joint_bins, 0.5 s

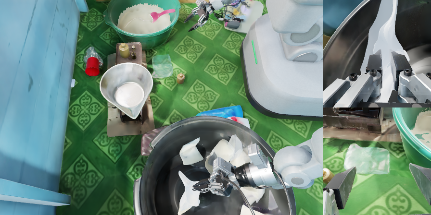R joints -41 25 -52 119 61 2 42, 381 -165 227, 73 24 -64, 31 -95 0, 72. L joints 11 11 79 -86 -59 -20 -7, 371 680 296, 79 16 -60, -20 -85 -49, 11. Camera 483 774 1015, 2 -47 -88, -100 -5 1

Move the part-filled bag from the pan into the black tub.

128 128 128 128 128 128 128 182 144 88 150 166 112 97 111 0
